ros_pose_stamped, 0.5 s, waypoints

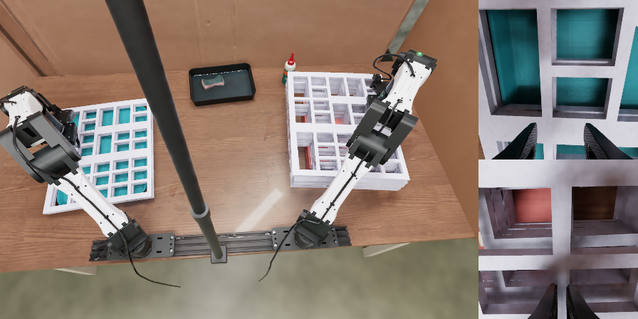R 347 -514 149, 5 -2 -100, -10 -99 2, 9. L 340 510 87, 6 2 -100, 10 -99 -2, 35. Camera -162 -45 873, 47 -2 -88, -5 -100 -1
right_pose: {position: {x: 0.3466, y: -0.5137, z: 0.1488}, orientation: {x: 0.998, y: -0.052, z: 0.027, w: 0.009}}
right_gripper: {position: 0.0086}
left_pose: {position: {x: 0.3402, y: 0.5100, z: 0.0870}, orientation: {x: -0.998, y: -0.049, z: -0.029, w: 0.011}}
left_gripper: {position: 0.0348}

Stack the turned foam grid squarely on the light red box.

right_pose: {position: {x: 0.3464, y: -0.5204, z: 0.1345}, orientation: {x: 0.998, y: -0.045, z: 0.032, w: -0.001}}
right_gripper: {position: 0.0000}
left_pose: {position: {x: 0.3443, y: 0.5237, z: 0.0796}, orientation: {x: -0.998, y: -0.048, z: -0.031, w: 0.000}}
left_gripper: {position: 0.0344}
